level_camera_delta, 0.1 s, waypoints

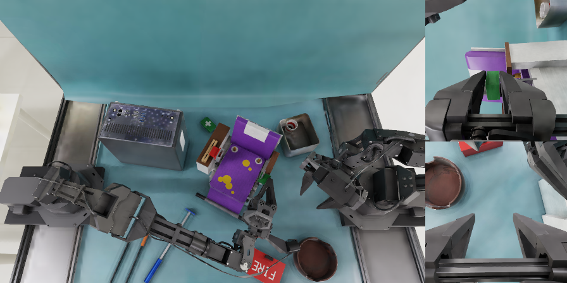R 252 659 144, -35 87 -36, -73 -1 68, 45. L 150 686 188, 40 -2 92, -8 100 6, 16. Camera 860, 0 91 42, 100 0 0

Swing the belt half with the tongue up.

R499500500500500500499 L496516504504497509518
